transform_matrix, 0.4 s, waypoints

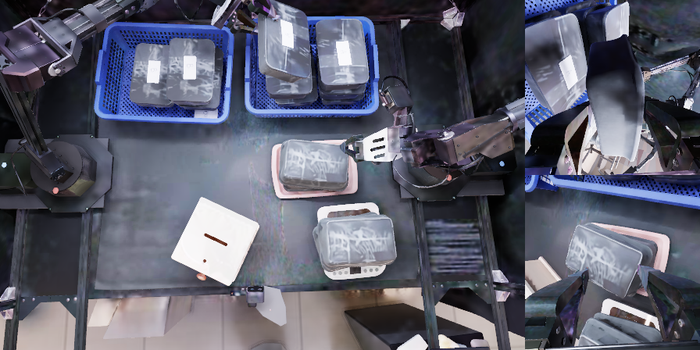R 10 -226 188, 31 48 -82, 25 -87 -42, 54. L 281 -46 227, -21 -86 -46, 1 -48 88, 49. Camera -208 -14 952, 20 -1 -98, -3 -100 1
right matrix: 0.916 0.254 0.310 0.010 0.080 -0.873 0.480 -0.226 0.393 -0.415 -0.820 0.188; gripper: 0.054
left matrix: 0.979 0.005 -0.205 0.281 -0.178 -0.475 -0.862 -0.046 -0.102 0.880 -0.464 0.227; gripper: 0.049

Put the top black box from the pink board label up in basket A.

right matrix: 0.954 0.175 0.245 0.004 0.040 -0.881 0.471 -0.233 0.298 -0.440 -0.847 0.171
left matrix: 0.988 0.036 -0.152 0.275 -0.117 -0.468 -0.876 -0.055 -0.102 0.883 -0.458 0.200; gripper: 0.006
